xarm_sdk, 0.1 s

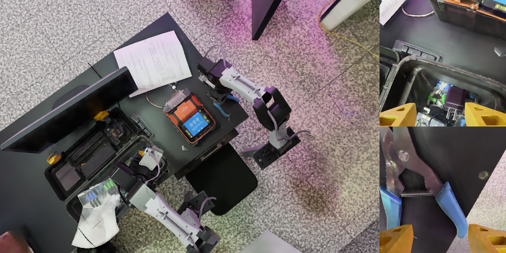R 313 -182 49, -22 -6 -97, 26 -97 0, 42. L 274 216 211, 41 -43 -81, -87 -46 -20, 38. Camera 168 108 1429, 9 -7 -99, -59 -81 0
right.set_servo_cartesian([313.4, -182.1, 48.8, -179.9, 13.2, 14.8])
right.set_gripper_position(379)
left.set_servo_cartesian([274.3, 215.7, 210.9, -166.2, -33.8, -69.9])
left.set_gripper_position(341)

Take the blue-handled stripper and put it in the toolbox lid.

right.set_servo_cartesian([308.1, -154.5, 55.6, -176.1, 14.5, 9.4])
right.set_gripper_position(372)
left.set_gripper_position(334)
